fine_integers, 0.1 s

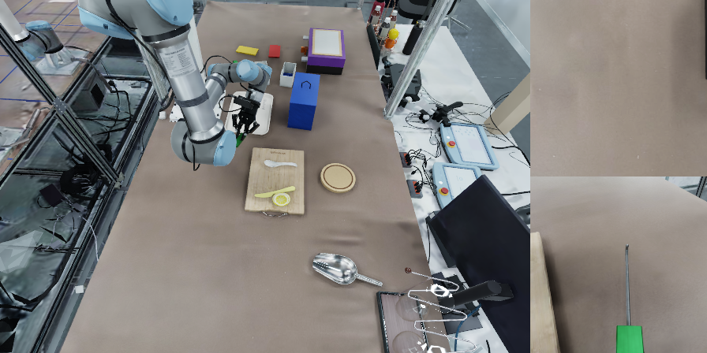R 252 -280 74, -30 -64 -71, -91 41 1, 26. L 476 835 242, 7 4 -100, -3 -100 -4, 87. Camera 419 -1121 994, -3 57 -82, 100 7 1
25179,-27965,7390,13232,-20336,5273,2599,47637,83467,24188,-31001,469,-1105,8732

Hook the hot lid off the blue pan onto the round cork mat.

27308,-27191,8623,14792,-19552,4550,5,47641,83463,24193,-31000,471,-1107,8734
